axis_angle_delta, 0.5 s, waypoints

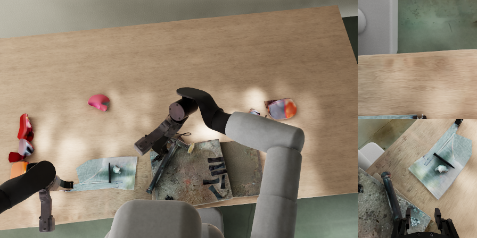R 348 64 105, -35 48 -80, 75 66 6, 43. L 249 388 13, 0 0 -100, -6 100 0, 9. Camera 55 -48 1239, 35 1 -94, -3 -100 -2

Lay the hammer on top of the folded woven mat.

right position: 3.3 -7.4 -0.6; rotation: 0.08 0.01 1.00 19.6; gripper: 4.4
left position: 0.0 0.0 0.0; gripper: 0.0
